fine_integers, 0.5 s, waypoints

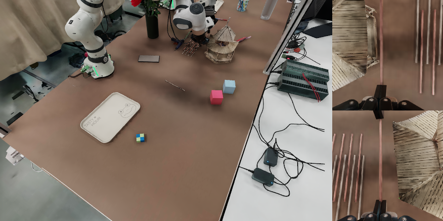R 513 -67 106, 0 47 -88, 100 1 1, 4. L 505 98 118, 21 -11 -97, -98 -2 -21, 3. Camera 857 -1141 858, -30 50 -81, 87 49 -2
51266,-6742,10599,-19342,-19681,-4963,399,50498,9756,11751,-21665,21505,-3445,291

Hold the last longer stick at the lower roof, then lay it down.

51530,-6915,10317,-19446,-19635,-4781,23,51045,9531,11298,-21640,21517,-3362,1
